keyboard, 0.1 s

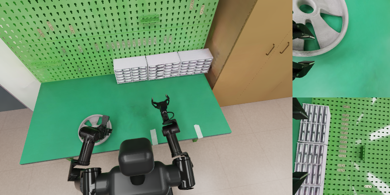R 71 1130 792, -21 -14 97, 98 -8 20, 107. L -364 1314 568, 4 87 50, 97 9 -23, 51. Camera 1390, -2 83 56, 100 3 0

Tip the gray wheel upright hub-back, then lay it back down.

L> x1
